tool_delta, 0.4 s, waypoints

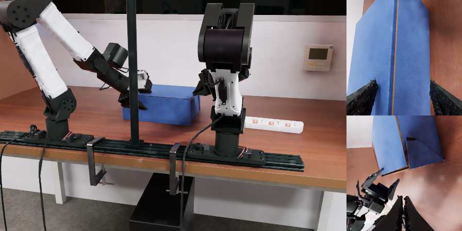R 78 231 958, -62 51 60, 37 86 -35, 0. L -97 278 1044, 69 61 39, -20 68 -71, 64. Camera 367, 0 31 95, 100 -1 0

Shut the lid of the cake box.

R500500500500500501500 L506483503498501499499
